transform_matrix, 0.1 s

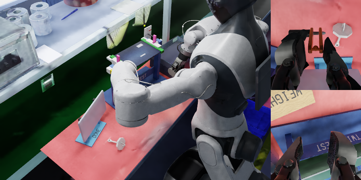R 300 -85 179, 16 33 -93, 0 94 33, 36. L 229 307 215, -20 -10 -98, -29 96 -4, 21. Camera -311 890 1140, 49 -52 -69, -73 -69 0
right matrix: -0.986 0.004 0.165 0.300 0.059 0.942 0.329 -0.085 -0.154 0.334 -0.930 0.179; gripper: 0.036
left matrix: -0.936 -0.291 -0.196 0.229 -0.275 0.956 -0.103 0.307 0.217 -0.043 -0.975 0.215; gripper: 0.021

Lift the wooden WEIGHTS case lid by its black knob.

right matrix: -0.985 -0.015 0.170 0.293 0.036 0.954 0.297 -0.089 -0.167 0.299 -0.940 0.169
left matrix: -0.946 -0.264 -0.186 0.225 -0.250 0.963 -0.099 0.299 0.206 -0.047 -0.978 0.225; gripper: 0.006
